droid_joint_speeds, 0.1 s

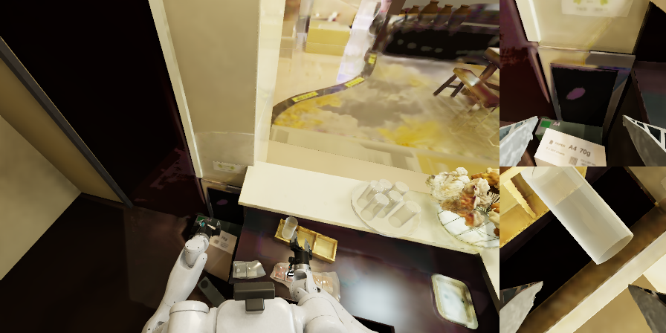R joints 51 37 -106 -132 -113 42 34, 367 -267 174, 98 -16 -10, 19 71 68, 82. L joints 96 -56 -83 -127 -52 52 29, 464 198 166, 82 -11 -55, -13 -99 1, 83. Camera -47 29 1228, 64 -4 -76, -4 -100 2

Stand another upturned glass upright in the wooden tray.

[-1.09, 1.17, 1.87, -0.05, 2.26, -1.44, -2.33, 0.00, 0.00, 0.00, 0.00, 0.00, 0.00, 0.00, 0.00, 0.00]
